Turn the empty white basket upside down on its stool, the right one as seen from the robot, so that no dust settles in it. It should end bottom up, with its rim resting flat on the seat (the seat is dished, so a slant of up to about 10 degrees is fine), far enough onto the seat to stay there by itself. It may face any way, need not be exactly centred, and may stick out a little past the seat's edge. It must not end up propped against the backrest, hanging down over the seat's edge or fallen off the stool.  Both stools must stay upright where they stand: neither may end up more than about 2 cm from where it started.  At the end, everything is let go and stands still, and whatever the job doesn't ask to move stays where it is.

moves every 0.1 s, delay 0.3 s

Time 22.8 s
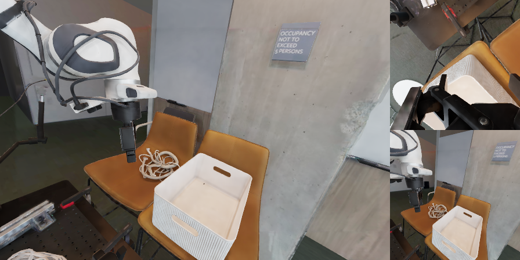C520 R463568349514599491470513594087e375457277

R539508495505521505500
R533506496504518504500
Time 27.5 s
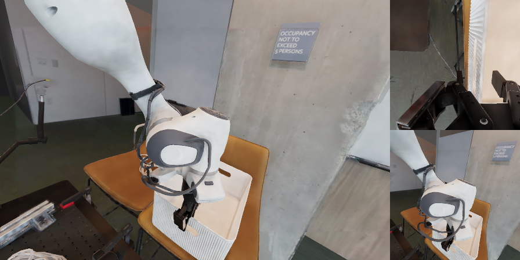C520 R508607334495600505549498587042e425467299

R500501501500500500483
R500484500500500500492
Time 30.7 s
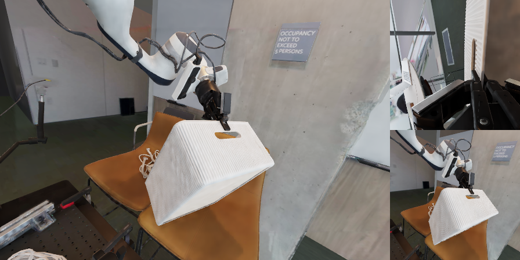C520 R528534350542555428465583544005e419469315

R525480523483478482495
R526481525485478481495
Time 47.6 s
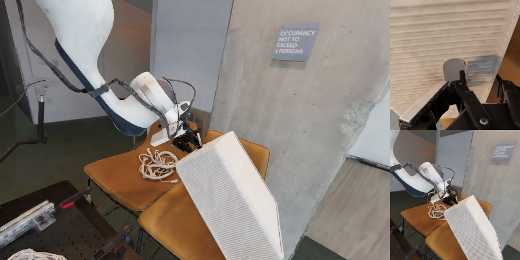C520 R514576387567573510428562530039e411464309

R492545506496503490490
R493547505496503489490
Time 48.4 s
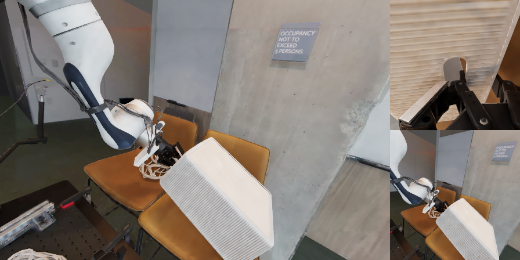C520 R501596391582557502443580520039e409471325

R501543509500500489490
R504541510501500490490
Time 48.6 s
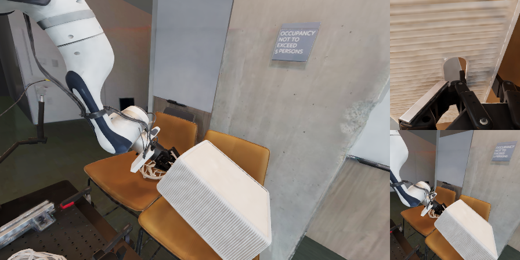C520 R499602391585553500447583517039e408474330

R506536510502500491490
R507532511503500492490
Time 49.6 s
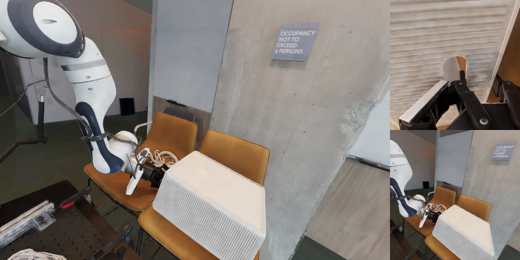C520 R496621390593536495464593507039e407491347

R502511513506499498490
R502508513506499499490
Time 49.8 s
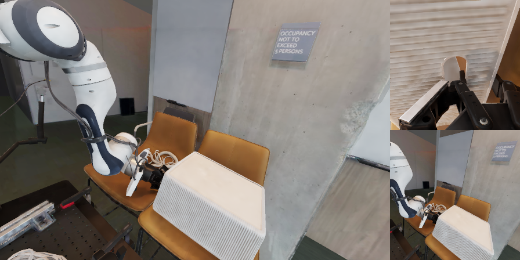C520 R496622390593535495465593507039e407492348

R502507513506499500490
R502506513507499500490
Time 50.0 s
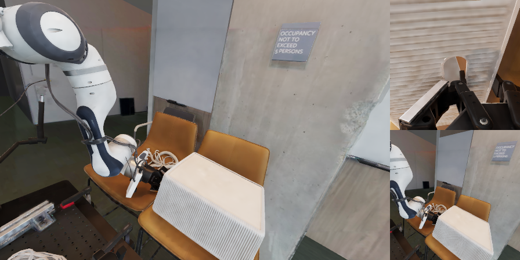C520 R496624390594534495466594506039e407494349

R502505513507499500490
R501505512506499500490
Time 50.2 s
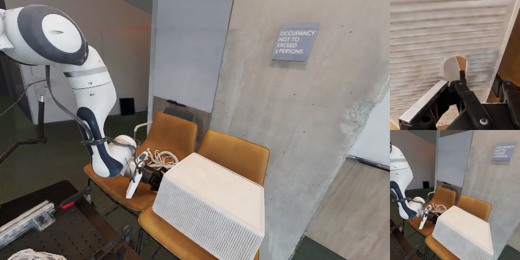C520 R496624390594533495467594506039e407495350

R500505510505499500490
R498504507504500501490
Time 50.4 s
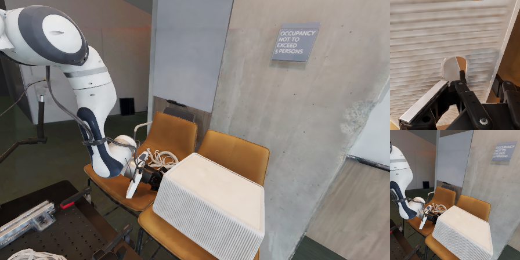C520 R497624391594533495467594507039e407495350

R497503505
R496502503
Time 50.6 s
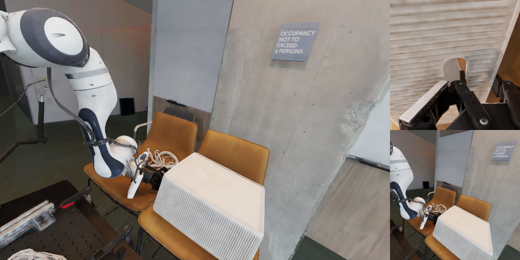C520 R497625392594533497468594509039e407496351

R495501502
R495500501
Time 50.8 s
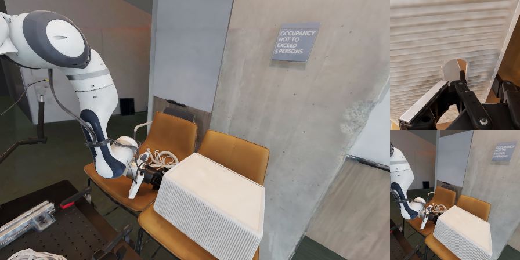C520 R498625393595533497468594510039e407497351

R496500501
R497499500
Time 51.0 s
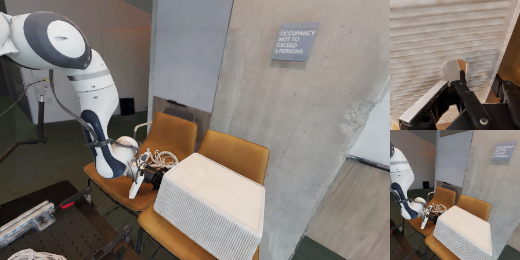C520 R498626393594533497468594511039e408497351

R498499499
R499498499
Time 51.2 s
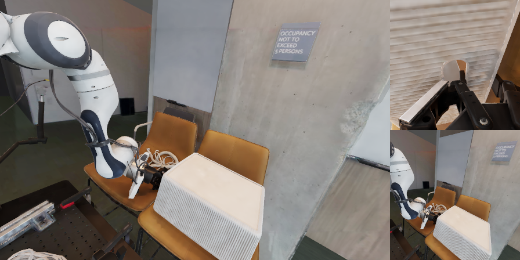C520 R497626393594533497467594512039e408497351

R499498499
R499498499
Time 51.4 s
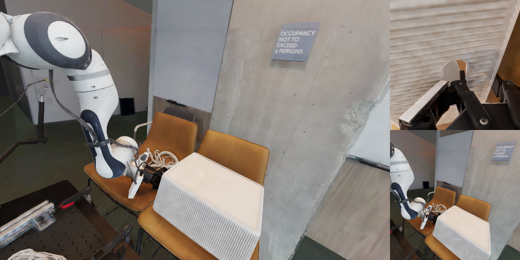C520 R497626394594533498467594512039e408497351

R499498498
R500498498
R500498498
R500498498
R500498498
R500498498
R500498498
R496498499499500500514
R492498500499500500509
R486498502499500500509
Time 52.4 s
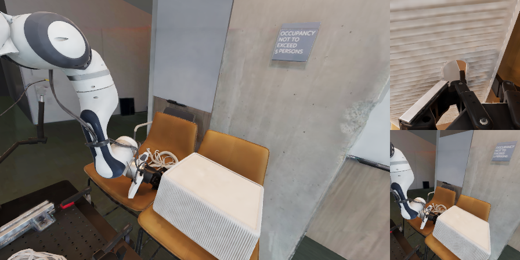C520 R497626394594534498467594512039e408497351

R481497504
R477498504
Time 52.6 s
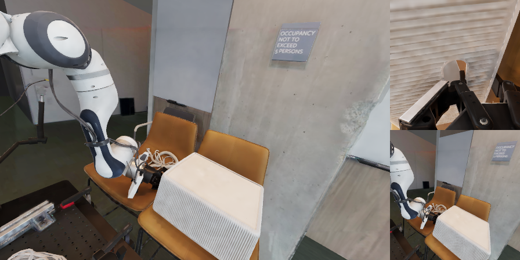C520 R497626394594534498467594512042e408497351

R476496503
R470492504
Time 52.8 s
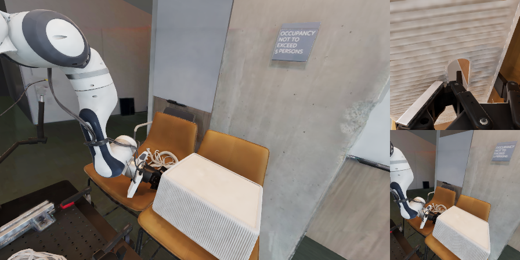C520 R495626394594534498466593512048e407496350

R465487505498501497500
R459472505498501496500
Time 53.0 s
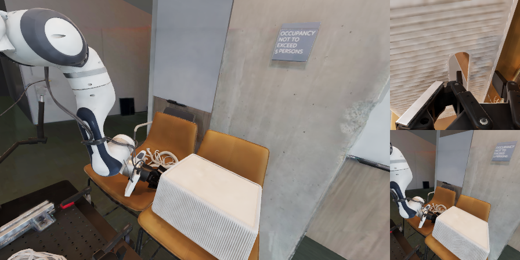C520 R492626396594535499465593512048e406495351

R454462504497502497500
R458448502496502497500
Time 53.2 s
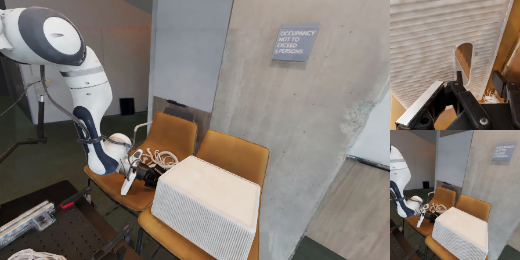C520 R487626397593536500464592513048e404494350

R465438499496502498500
R480451495496501498500
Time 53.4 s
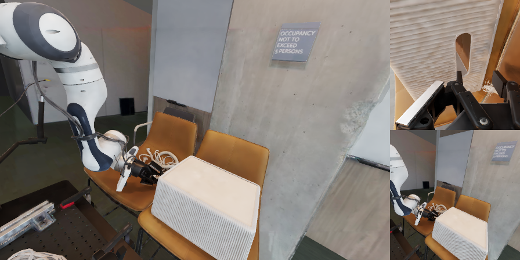C520 R481622400594535500465593514048e401492349

R492469490496502499500
R499487487495502498500
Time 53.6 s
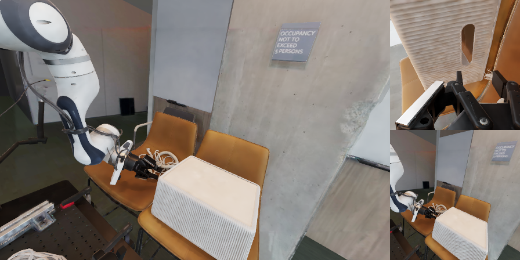C520 R474615402594535500466593514048e397487347

R502499487495502498500
R503504490495502498500
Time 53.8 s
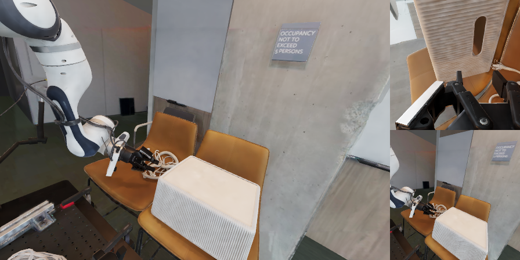C520 R470607404594535501465593514048e395482342

R503504492495502498500
R503503495496502498500
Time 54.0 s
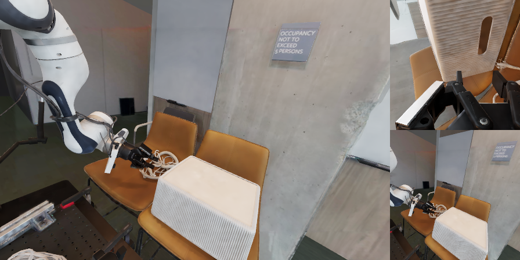C520 R470604403594535501465593514048e395480340

R502504498498502499500
R501504501
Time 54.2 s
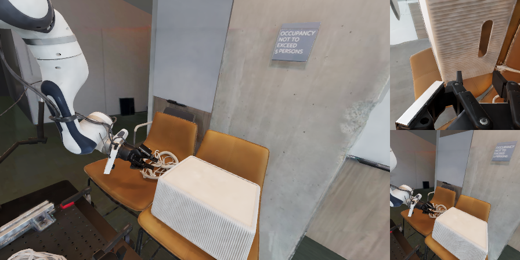C520 R470605401594535500466593513048e395480340

R501503503
R501502505
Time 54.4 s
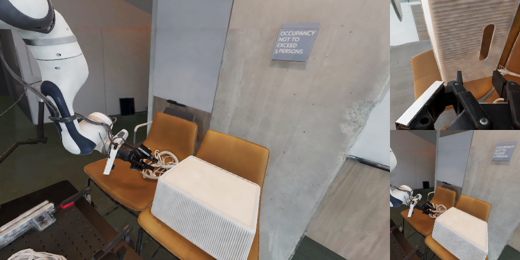C520 R470605400594534498467594511048e395480340

R502501505
R502500504
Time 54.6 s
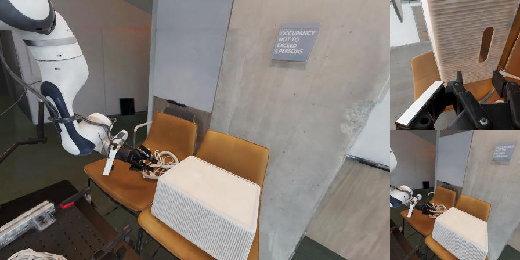C520 R470605399594534498467594511048e395480340

R501500502
hold
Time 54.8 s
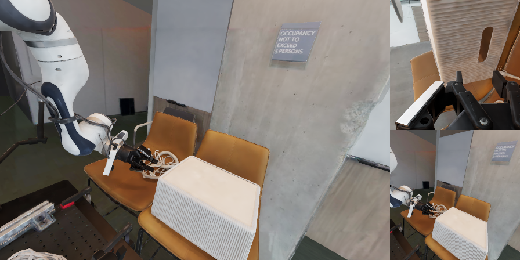C520 R470605400594533497467594511048e395480341

hold
hold
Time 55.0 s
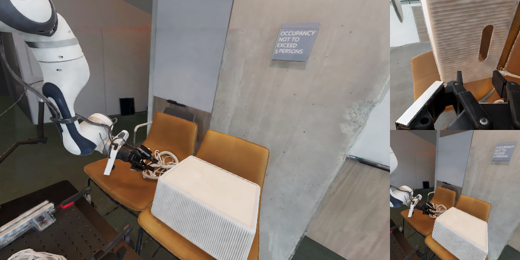C520 R470605400594533497467594511048e395481341

hold
hold
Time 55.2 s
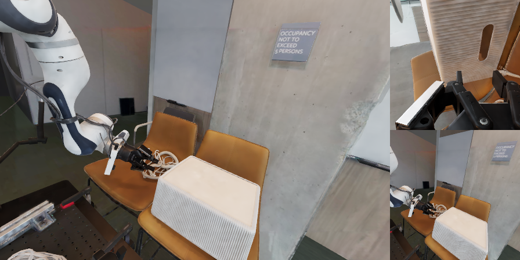C520 R470605400594533497467594511048e396481341

hold
hold
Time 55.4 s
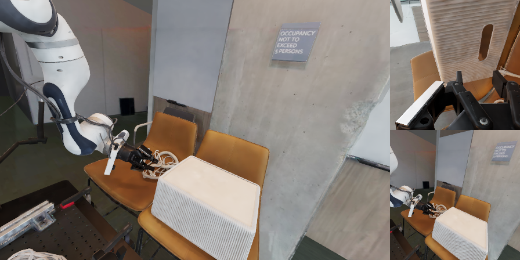C520 R470606400594533497467594511048e396481341

hold
hold
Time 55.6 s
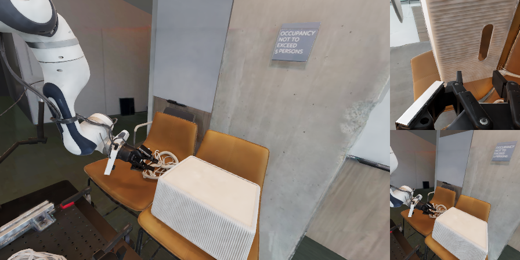C520 R470606400594533497467594511048e396481341

hold
hold
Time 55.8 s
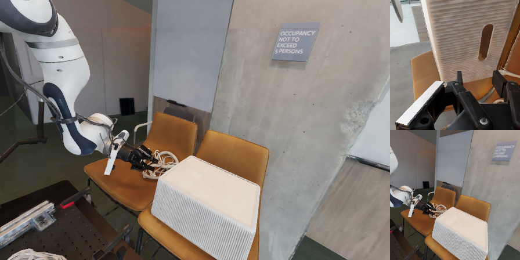C520 R470606400594533497467594511048e396481341

hold
hold
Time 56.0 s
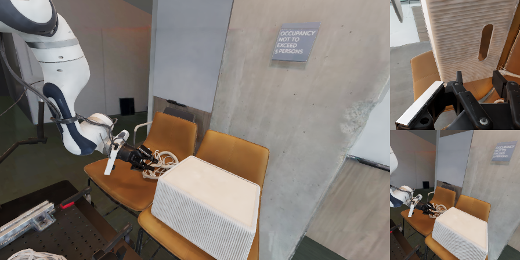C520 R470606400594533497467594511048e396481341

hold
hold
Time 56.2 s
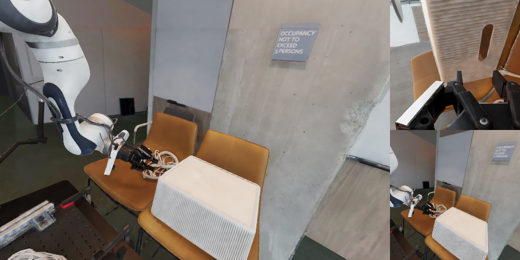C520 R470606400594533497467594511048e396481341

done
